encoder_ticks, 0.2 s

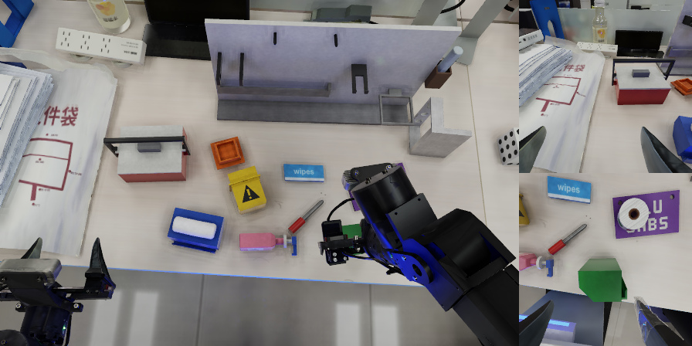R joints 34 85 70 -59 6 21, 277 -148 135, 24 6 -97, 19 -98 -2, 79. L joints 0 3 1 -11 -3 -1, 238 311 117, 96 5 -26, 6 -100 1, 88. Camera 162 13 759, 31 1 -95, 5 -100 1
2435,3015,2850,1375,2115,2285,79,2050,2078,2056,1928,2016,2033,88

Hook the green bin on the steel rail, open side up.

2435,3018,2844,1383,2126,2276,80,2050,2078,2056,1928,2016,2033,88
